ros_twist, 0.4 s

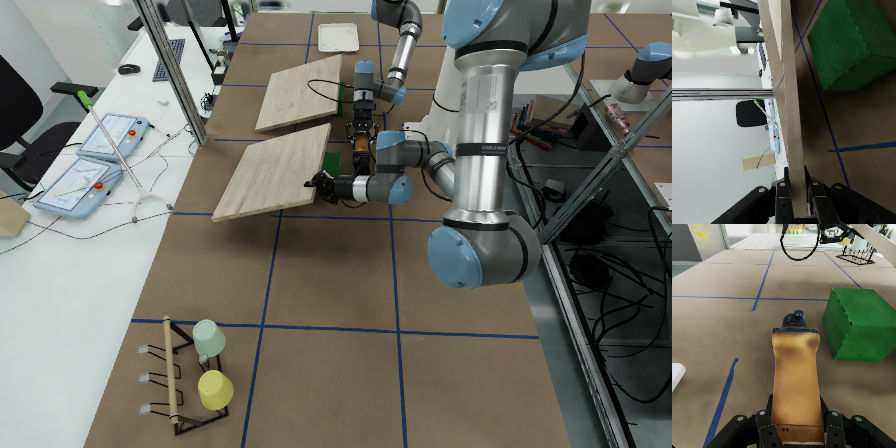R 311 68 35, 2 71 -70, 100 -1 2, 55. L 487 405 180, 86 -35 -37, -33 17 -93, 18. Camera 374 1121 1000, 3 -57 -82, -100 -3 -1

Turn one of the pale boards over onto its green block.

right_twist: {linear: {x: 0.000, y: 0.000, z: 0.000}, angular: {x: 0.00, y: 0.00, z: 0.00}}
right_gripper: {position: 0.014}
left_twist: {linear: {x: -0.010, y: 0.013, z: -0.048}, angular: {x: -0.11, y: -0.03, z: 0.02}}
left_gripper: {position: 0.000}
